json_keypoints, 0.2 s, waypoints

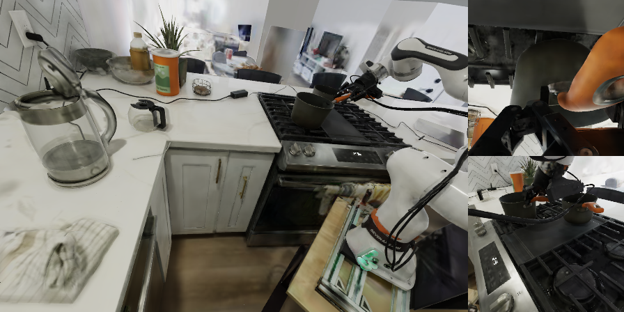R 455 395 169, -58 38 -72, -56 -83 1, 58. Camera -642 217 467, 64 45 -62, 66 -74 15
{"arm": {"points": [524.7, 349.5, 255.2, 476.9, 427.7, 168.6, 433.7, 363.2, 169.0]}}

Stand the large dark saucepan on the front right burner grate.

{"arm": {"points": [523.6, 350.0, 251.5, 475.8, 429.6, 166.3, 432.1, 366.2, 166.4]}}
